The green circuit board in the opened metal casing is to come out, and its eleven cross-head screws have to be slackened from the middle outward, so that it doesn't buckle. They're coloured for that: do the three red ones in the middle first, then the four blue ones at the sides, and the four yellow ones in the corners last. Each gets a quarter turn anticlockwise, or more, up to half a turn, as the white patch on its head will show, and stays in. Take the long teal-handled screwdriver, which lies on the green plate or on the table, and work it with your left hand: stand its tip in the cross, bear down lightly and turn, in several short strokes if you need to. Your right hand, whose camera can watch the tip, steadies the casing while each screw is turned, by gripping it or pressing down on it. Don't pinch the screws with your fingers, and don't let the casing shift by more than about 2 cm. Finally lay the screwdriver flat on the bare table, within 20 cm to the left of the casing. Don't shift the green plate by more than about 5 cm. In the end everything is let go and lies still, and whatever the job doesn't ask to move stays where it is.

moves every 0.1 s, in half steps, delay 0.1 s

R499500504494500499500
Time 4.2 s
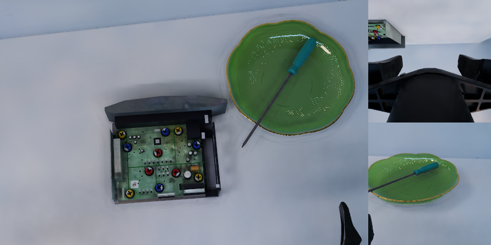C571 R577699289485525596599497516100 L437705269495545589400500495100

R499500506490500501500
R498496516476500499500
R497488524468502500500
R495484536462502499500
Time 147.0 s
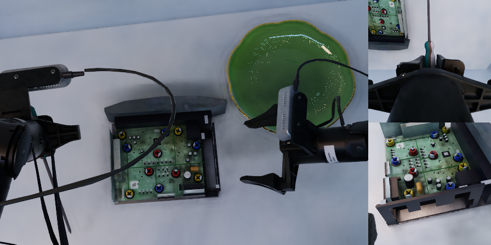C571 R529715313416553508513504599097 L447682312492595529401497485019

R503450504509496509500 L516578532483508494490
R501452506509496507500 L519578543485508492490
R499454508509496507500 L517560540491506493490
R499454508509496507500 L513554554493502493490
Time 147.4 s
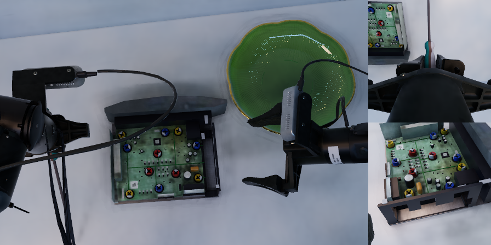C571 R530713313415552509513504599099 L449697316495599515401496491019

R497462508507496505500 L512550566497500494490
R499474508504496502500 L510540560499498494490
R499484508 L508548564499498494490
R501492506 L507556569499498494490
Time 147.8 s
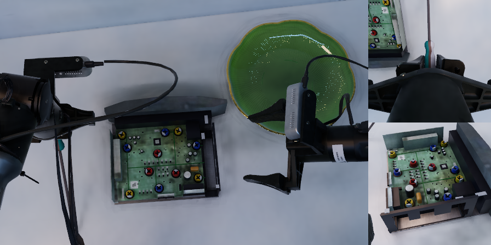C571 R530709313413549510512501599099 L449703322495599511400496492019

R502496502 L506548561501498494490
R500498502 L506554561499498494490
L506560565499498494490
L507550555501498494490
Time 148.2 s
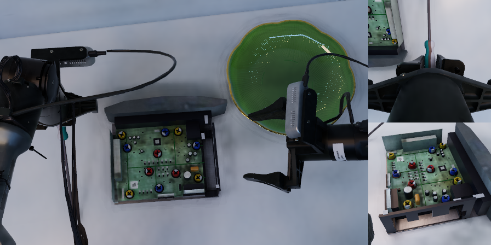C571 R530709313413549510512500599099 L449711330495600508400496492019

L506558551503498494490
L505566553505498495490
L506556549505498495490
L504562547507498495490
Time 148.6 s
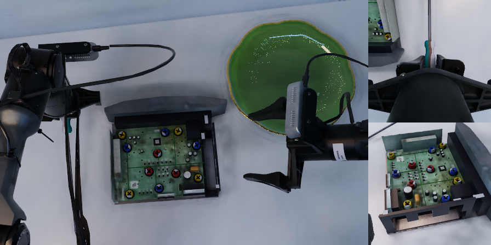C571 R530709313413549510512500599099 L448722335496600504400496491019

L504568547509498495490
L505564543509500495490
L505560539509500495490
L506548533509500495490
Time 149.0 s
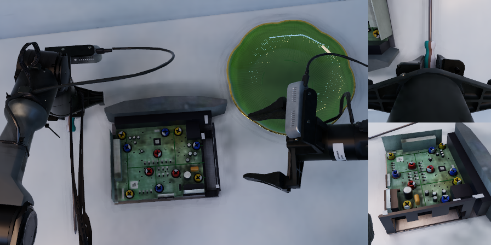C571 R530709313413549511512500599099 L448730338496600504400496491019

L506540531509498495490
L507530527509498495490
L505524523507498495490
L505516521507498495490
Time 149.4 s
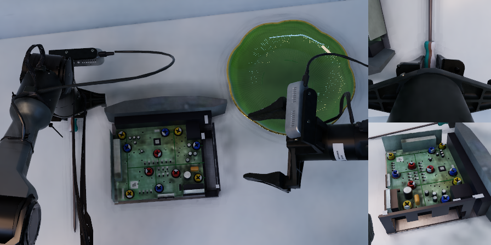C571 R530709313413549511512500599099 L448736340496600504400496492019

L506512519507498495490
L506510519507498495522
L506510519507498495522
L506508517506498497518
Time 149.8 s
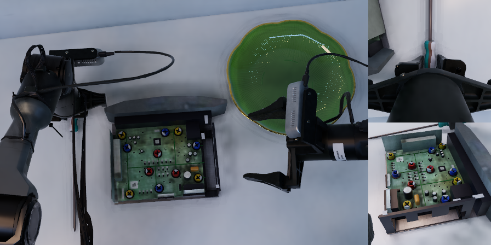C571 R530709313413549511512500599099 L448736340496600505400497492030

L507508511504496497500
L505506507
L505504505
hold
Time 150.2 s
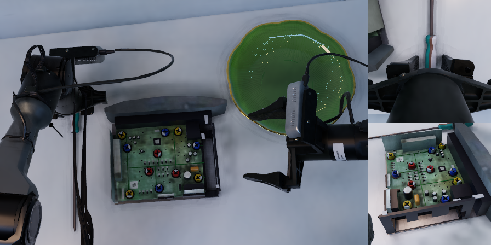C571 R530709313413549511512500599099 L449737342497600508400498492039

L501486496502500498500
L501468492506500501500
L492444483512498502506
L483424476516496502506
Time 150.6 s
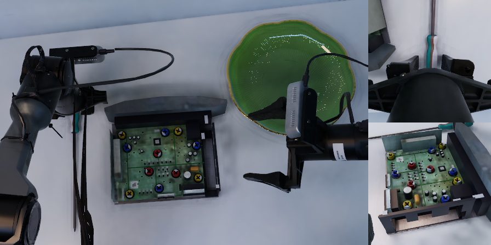C571 R530709313413549511512500599099 L449734341498599510400499491042

L482438480514496502500
L468448482512492504517
L458460482510490503517
L454464480510488503509
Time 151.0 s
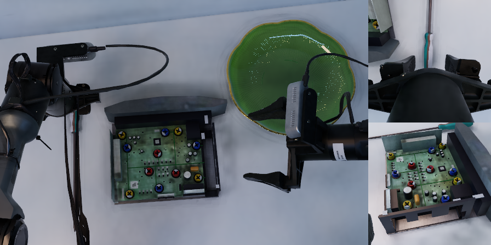C571 R530709313413549511512500599099 L446725339498598517401500487060

L458468484508490503500
L466472485507492505500
L471478488505494505509
L475482489503496504509
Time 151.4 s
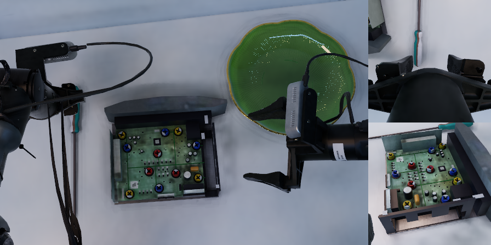C571 R530709313413549511512500599099 L441721338496598521402500482063

L477484489504496502505
L479486489
L479486489504496502500
L481486490
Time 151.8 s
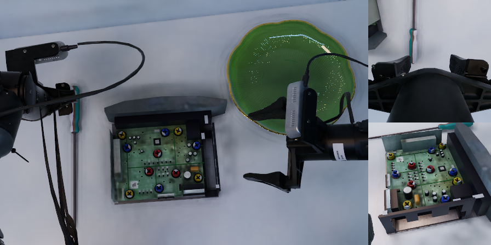C571 R530709313413549511512500599099 L438719337495597523402500480069

L485488490
L491492491
L495494491
L495496491
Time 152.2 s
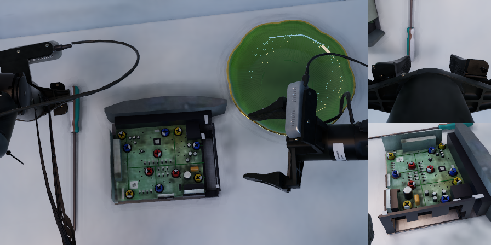C571 R530709313413549511512500599099 L436718337495597524402500479069

L495496493
L495496493
L497498494
L497498496
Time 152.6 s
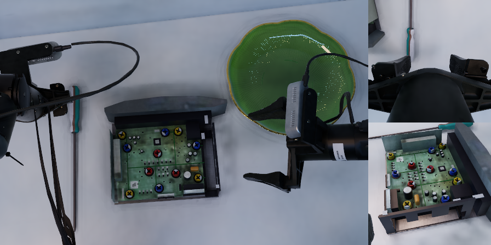C571 R530709313413549511512500599099 L436717336495597524402500479069

hold
hold
hold
hold
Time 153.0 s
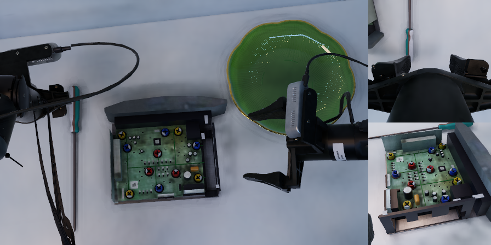C571 R530709313413549511512500599099 L436717336494597524402499479069

hold
hold
hold
hold
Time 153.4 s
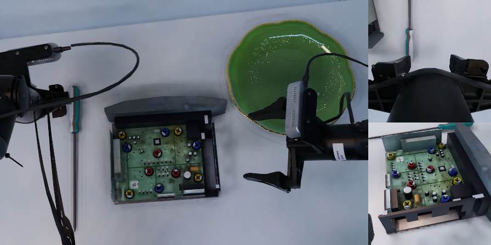C571 R530709313413549511512500599099 L436717336494597524402499479069

hold
hold
hold
hold
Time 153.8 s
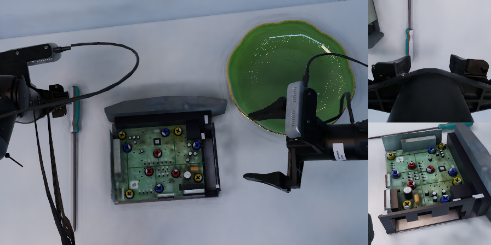C571 R530709313413549511512500599099 L436717336494597524402499479069

hold
hold
hold
hold
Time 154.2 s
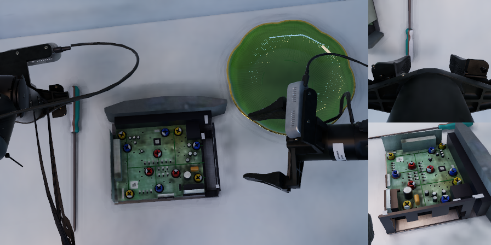C571 R530709313413549511512500599099 L436717336494597524402499479069

done
